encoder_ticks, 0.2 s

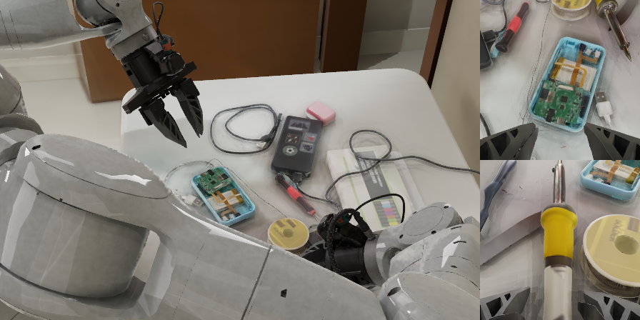R joints -40 -21 7 -83 37 -18 59, 340 -224 13, -5 75 -66, 100 7 0, 39. L joints 42 -50 -35 -87 -11 24 -71, 422 45 86, -6 -64 -77, -100 9 0, 32. Camera -205 -501 827, 59 42 -69, 58 -82 0
1593,1811,2132,1102,2475,1842,2717,39,2521,1484,1648,1058,1919,2325,1235,32

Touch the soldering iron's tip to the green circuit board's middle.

1607,1833,2140,1090,2487,1848,2741,40,2521,1484,1648,1058,1919,2325,1235,30
